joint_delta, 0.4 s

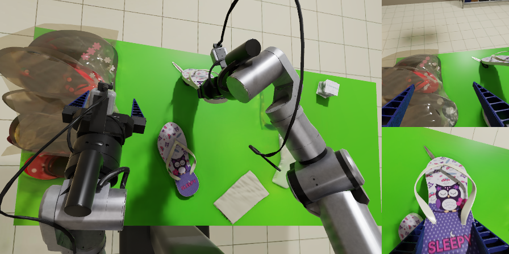R joints -70 -15 34 -53 -41 89 -64, 498 -67 152, 18 4 -98, 21 -98 0, 71. L joints -8 10 8 -138 16 83 93, 441 228 274, 81 -12 -57, -15 -99 -1, 103. Camera 298 196 883, 12 -25 -96, -3 -97 25

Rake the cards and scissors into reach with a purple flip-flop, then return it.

R589418556265460555609459
